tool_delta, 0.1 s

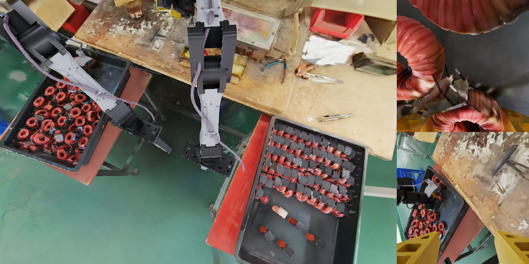R -116 425 562, -73 62 28, 68 68 27, 46. L -590 714 472, -10 100 -2, 95 9 -30, 49. Camera 654, -1 96 26, 100 1 0

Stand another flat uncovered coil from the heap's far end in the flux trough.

R501501499499501500499 L502502496500500500456
